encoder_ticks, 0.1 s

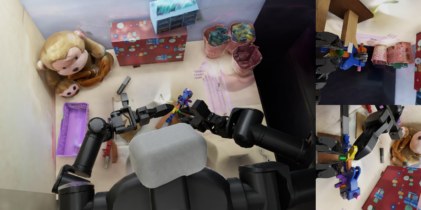R joints -18 -67 48 -134 -57 35 -13, 380 -108 151, 53 52 -67, 73 -69 5, 14. L joints -16 21 -26 -77 107 56 -3, 410 -68 147, 25 -96 -16, 10 -14 99, 13. Camera 6 15 1266, 35 -2 -93, -10 -99 -2
1845,1286,2589,524,1394,2441,1899,14,1862,2293,1757,1171,3260,2682,2011,13

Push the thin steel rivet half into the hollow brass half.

1845,1286,2589,524,1394,2441,1899,0,1863,2293,1756,1171,3260,2681,2009,0
